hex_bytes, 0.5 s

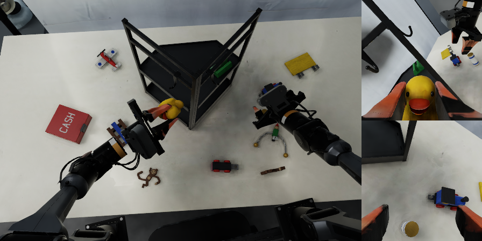R 271 757 312, -17 72 67, 83 -27 50, 83. L -34 634 228, 81 6 58, 41 64 -65, 33. Camera 874, -1 95 31, 100 1 0

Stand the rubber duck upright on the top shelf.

75F99F8F08998B69C72A776A61D8D49018265E3C7F
